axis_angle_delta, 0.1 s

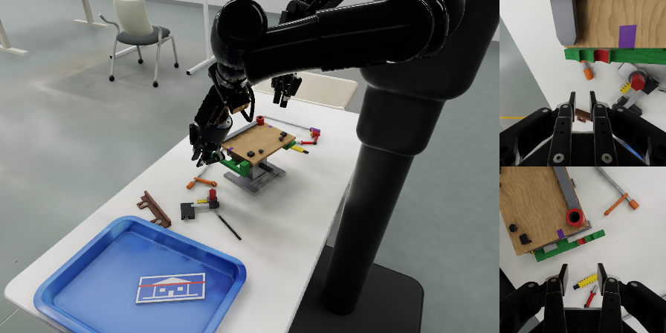R 351 -90 188, 4 31 -95, 82 -56 -15, 41. L 446 210 113, 44 4 -90, -87 29 -41, 21. Camera -76 807 677, 41 -69 -60, -86 -52 1

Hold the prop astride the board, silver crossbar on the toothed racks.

right position: -1.5 -5.6 -1.9; rotation: -0.08 0.29 -0.95 13.0; gripper: 3.6
left position: 0.5 0.2 -2.2; rotation: -0.39 0.16 0.91 13.0; gripper: 2.7
